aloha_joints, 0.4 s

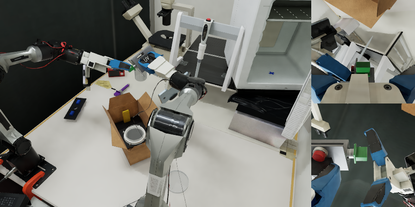R joints 5 105 -80 88 57 -170, 481 11 293, 46 87 -18, -86 38 -35, 33. L joints -2 93 -70 -67 55 11, 437 70 247, 43 -80 -42, 53 60 -59, 24. Camera -208 -416 820, 63 35 -69, 48 -88 -1
[-0.030, 1.621, -1.213, -1.170, 0.952, 0.184, 0.17, 0.085, 1.841, -1.389, 1.540, 0.999, -2.966, 0.23]

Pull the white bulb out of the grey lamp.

[-0.028, 1.563, -1.130, -1.180, 0.922, 0.212, 0.08, 0.082, 1.848, -1.398, 1.533, 0.999, -2.931, 0.14]
